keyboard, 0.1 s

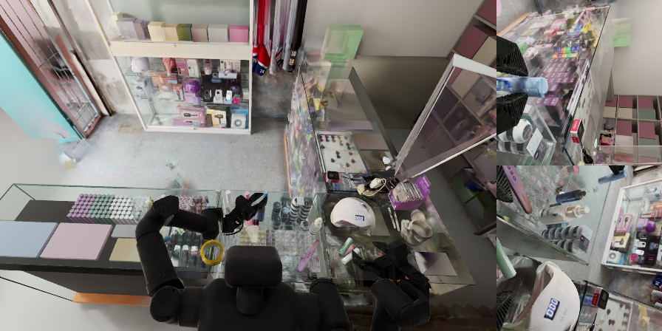R 455 936 358, -26 59 77, 94 -3 34, 95. L 80 1027 650, 66 21 72, 74 -1 -68, 20. Camera 1114, 0 77 64, 100 0 0

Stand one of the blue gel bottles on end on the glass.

L> f2 w1 x20
